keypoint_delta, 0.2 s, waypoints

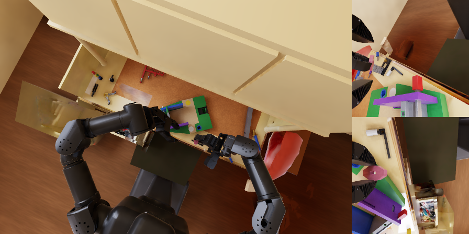R 131 997 -11, -49 87 13, -73 -48 48, 26. L 10 944 13, 56 73 -40, 14 39 91, 65. Camera 1126, 0 99 12, 100 0 0

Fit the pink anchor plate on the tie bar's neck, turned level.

R489500503475485510513509485 L500500500500502504499498496
